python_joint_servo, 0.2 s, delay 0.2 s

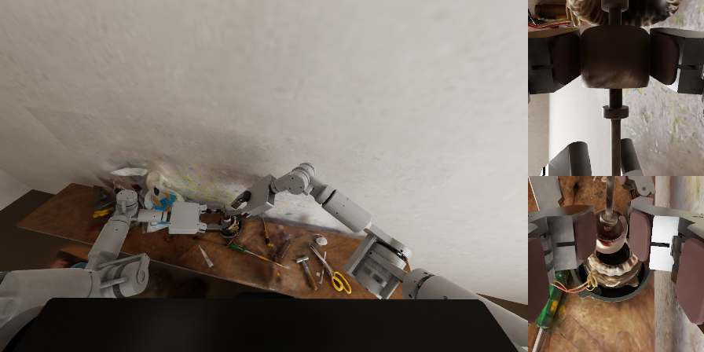R joints 138 -103 40 65 50 -67 149, 530 160 217, 11 68 -72, 99 -16 0, 37. L joints -107 -86 75 -64 -64 89 -82, 532 195 121, 18 -89 -42, 98 19 2, 44. Torso joints 233. Base. Camera 62 1 960, 69 0 -73, 0 -100 0
right.servo_j([2.417, -1.803, 0.700, 1.132, 0.877, -1.164, 2.597])
right.gripper.move(0.037)
left.servo_j([-1.873, -1.509, 1.312, -1.122, -1.118, 1.557, -1.429])
left.gripper.move(0.044)
torso.move(0.233)
base.move(0.000, 0.000, 0.000)

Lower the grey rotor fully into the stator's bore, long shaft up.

right.servo_j([2.444, -1.837, 0.633, 1.040, 0.910, -1.080, 2.598])
right.gripper.move(0.036)
left.gripper.move(0.043)
